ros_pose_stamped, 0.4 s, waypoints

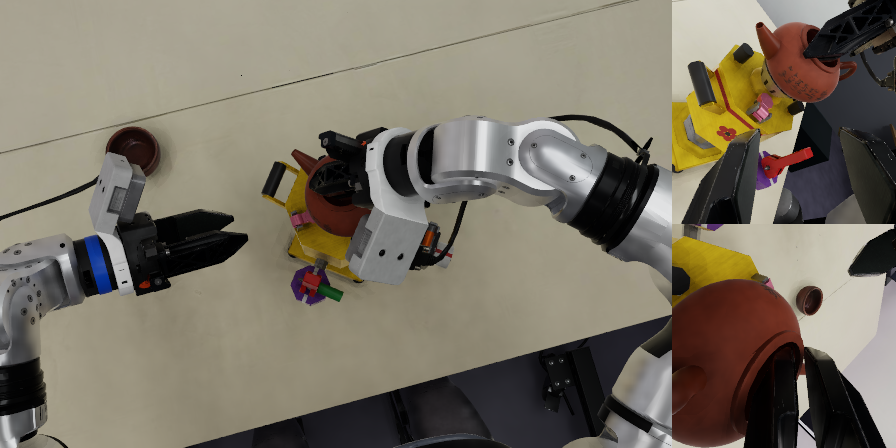R 307 7 220, 21 62 -76, 21 73 65, 6. L 287 99 212, 10 -96 -26, -60 -27 75, 44. Camera 139 34 833, 21 -5 -98, -22 -97 0
right_pose: {position: {x: 0.3073, y: 0.0072, z: 0.2201}, orientation: {x: 0.134, y: 0.929, z: 0.340, w: 0.061}}
right_gripper: {position: 0.0065}
left_pose: {position: {x: 0.2871, y: 0.0992, z: 0.2124}, orientation: {x: 0.762, y: -0.224, z: 0.232, w: 0.561}}
left_gripper: {position: 0.0438}

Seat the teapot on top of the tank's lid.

right_pose: {position: {x: 0.3066, y: 0.0101, z: 0.2289}, orientation: {x: 0.118, y: 0.900, z: 0.408, w: 0.099}}
right_gripper: {position: 0.0000}
left_pose: {position: {x: 0.2870, y: 0.0992, z: 0.2123}, orientation: {x: 0.762, y: -0.223, z: 0.231, w: 0.562}}
left_gripper: {position: 0.0436}
